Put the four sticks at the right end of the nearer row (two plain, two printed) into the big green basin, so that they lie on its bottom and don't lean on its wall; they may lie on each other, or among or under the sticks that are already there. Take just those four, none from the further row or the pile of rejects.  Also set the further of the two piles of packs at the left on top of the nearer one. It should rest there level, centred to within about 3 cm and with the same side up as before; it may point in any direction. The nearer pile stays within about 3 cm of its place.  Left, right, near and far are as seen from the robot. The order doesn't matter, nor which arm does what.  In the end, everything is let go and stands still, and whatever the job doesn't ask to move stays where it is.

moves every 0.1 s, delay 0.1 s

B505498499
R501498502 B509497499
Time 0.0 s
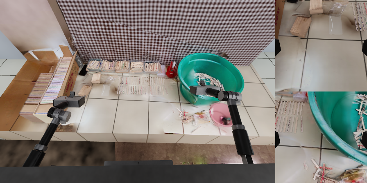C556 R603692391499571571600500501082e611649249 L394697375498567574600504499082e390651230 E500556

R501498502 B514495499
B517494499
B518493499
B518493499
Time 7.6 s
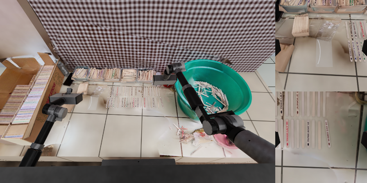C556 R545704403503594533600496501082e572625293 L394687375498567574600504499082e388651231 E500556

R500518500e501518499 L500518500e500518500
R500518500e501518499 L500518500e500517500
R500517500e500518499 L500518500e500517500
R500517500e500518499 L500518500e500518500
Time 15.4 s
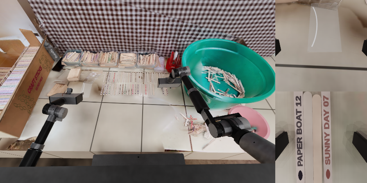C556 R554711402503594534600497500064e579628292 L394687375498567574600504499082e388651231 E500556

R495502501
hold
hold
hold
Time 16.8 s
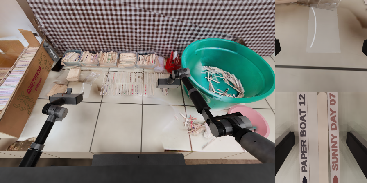C556 R552713402499594534600501500050e580628293 L394687375498567574600504499082e388651231 E500556

R501501500500500500495
R500501499500500500495
R500501500500500500495
R500502499500500500495
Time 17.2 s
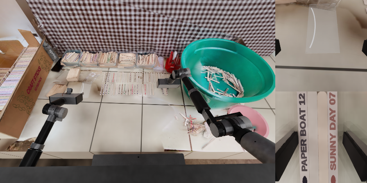C556 R552713402499594534600500500043e580628292 L394687375498567574600504499082e388651231 E500556

R500501499500500500495
R500501499500500500495
R499501500500500500495
R500501500500500500495
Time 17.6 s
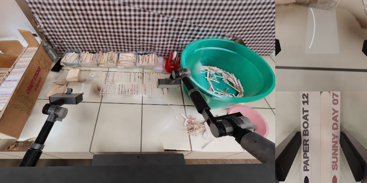C556 R552713402500594535600500501038e580628292 L394687375498567574600504499082e388651231 E500556

R500500500500500500495
R500501500500500500495
R500494499500500500509
R500487499
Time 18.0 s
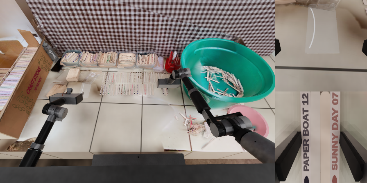C556 R552713402500594534600500501037e580628292 L394687375498567574600504499082e388651231 E500556

R482475496
R466467492
R475479495
R493496499
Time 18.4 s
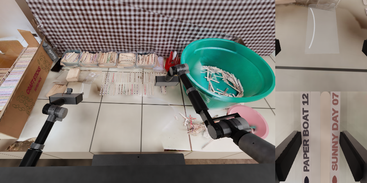C556 R545703400500594534600500500038e577629291 L394687375498567574600504499082e388651231 E500556

hold
hold
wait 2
R500488492
R500477484
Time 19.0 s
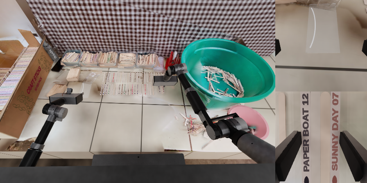C556 R543702399499594534600500501038e576629290 L394687375498567574600504499082e388651231 E500556

R499474484
R500477483
R500488490
R500497498
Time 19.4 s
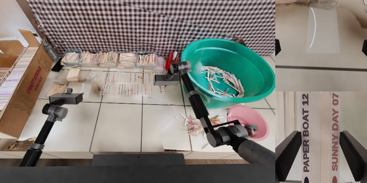C556 R543692392499594534600501500038e577633285 L394687375498567574600504499082e388651231 E500556

hold
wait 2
R500484500
R500467500499500500500
R499451501
